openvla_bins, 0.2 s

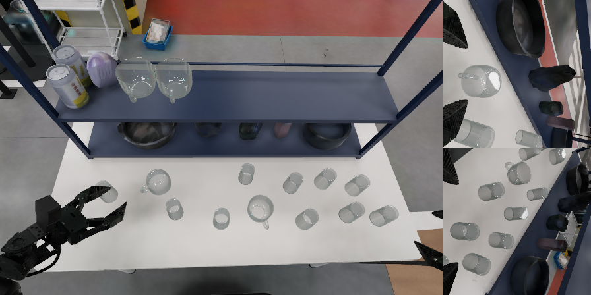R 469 188 632, -56 -19 81, 72 -60 36, 95. L -296 139 751, 54 -37 76, 78 56 -28, 68. Camera 849, 3 -49 -87

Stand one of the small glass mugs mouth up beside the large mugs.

128 128 128 128 128 128 255 129 127 128 128 128 128 187
